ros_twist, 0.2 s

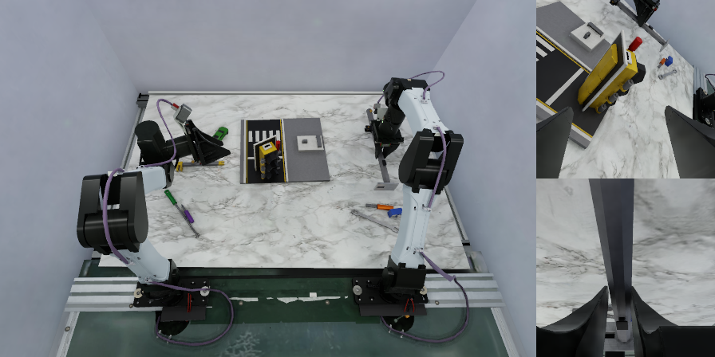R 419 -347 62, -6 -1 -100, -2 -100 1, 18. L 373 166 180, 39 -92 -3, -75 -34 57, 85. Camera -108 40 840, 49 -1 -87, -1 -100 0

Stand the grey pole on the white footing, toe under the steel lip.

right_twist: {linear: {x: 0.002, y: 0.001, z: -0.001}, angular: {x: 0.00, y: 0.00, z: 0.00}}
right_gripper: {position: 0.000}
left_twist: {linear: {x: 0.000, y: 0.000, z: 0.000}, angular: {x: 0.00, y: 0.00, z: 0.00}}
left_gripper: {position: 0.086}
